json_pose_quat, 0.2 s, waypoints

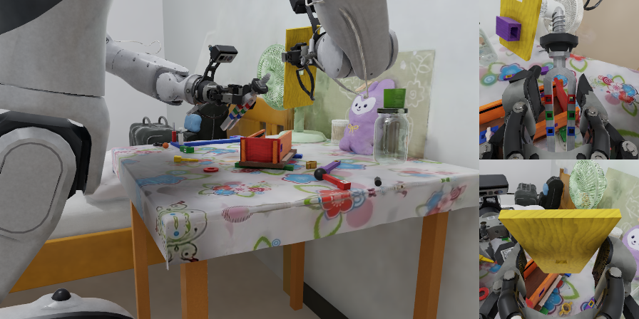R 462 -88 266, 20 98 5, 97 -21 13, 81. L 372 10 168, 42 -90 -10, -91 -42 -1, 39. Camera -22 -813 207, 41 89 -20, 91 -42 0
{"right": {"position": [0.462, -0.088, 0.266], "rotation": [0.420, -0.504, -0.468, -0.592], "gripper": 0.081}, "left": {"position": [0.372, 0.010, 0.168], "rotation": [0.356, 0.624, -0.401, 0.568], "gripper": 0.039}}

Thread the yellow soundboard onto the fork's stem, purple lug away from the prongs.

{"right": {"position": [0.467, -0.076, 0.274], "rotation": [0.439, -0.535, -0.291, -0.660], "gripper": 0.041}, "left": {"rotation": [0.357, 0.624, -0.401, 0.568], "gripper": 0.028}}
